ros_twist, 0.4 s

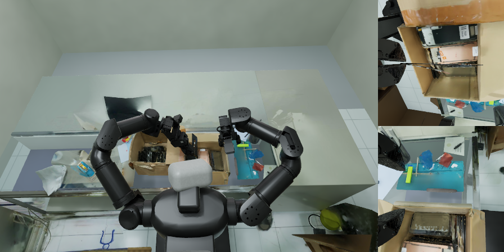R 417 -243 257, 7 -26 -96, -3 97 -26, 68. L 351 -15 281, -22 -48 -85, -3 -87 50, 2. Camera -193 -20 1376, 56 2 -83, -1 -100 -3

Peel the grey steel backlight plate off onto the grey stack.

right_twist: {linear: {x: -0.003, y: -0.106, z: 0.038}, angular: {x: 0.00, y: 0.00, z: 0.01}}
right_gripper: {position: 0.067}
left_twist: {linear: {x: -0.030, y: -0.112, z: -0.160}, angular: {x: 0.29, y: 0.03, z: -0.28}}
left_gripper: {position: 0.000}
